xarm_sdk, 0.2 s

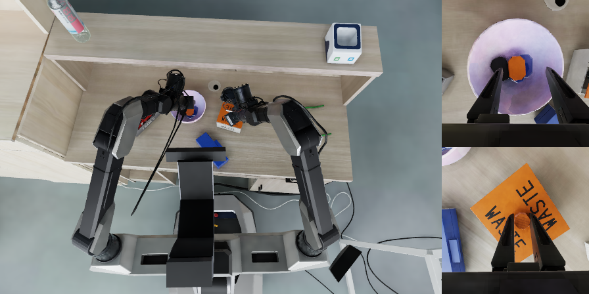R 463 -97 81, 42 30 -86, 58 -82 0, 19. L 508 88 102, 46 -21 -86, -13 -98 18, 55. Camera 30 -49 1002, 30 0 -95, -2 -100 -1
right.set_servo_cartesian([462.6, -97.0, 81.0, -180.0, -30.9, 35.1])
right.set_gripper_position(148)
left.set_servo_cartesian([508.2, 88.5, 101.8, 168.4, -28.6, -1.7])
left.set_gripper_position(440)

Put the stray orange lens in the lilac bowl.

right.set_servo_cartesian([462.7, -97.2, 75.1, -179.9, -31.0, 35.1])
right.set_gripper_position(0)
left.set_gripper_position(442)
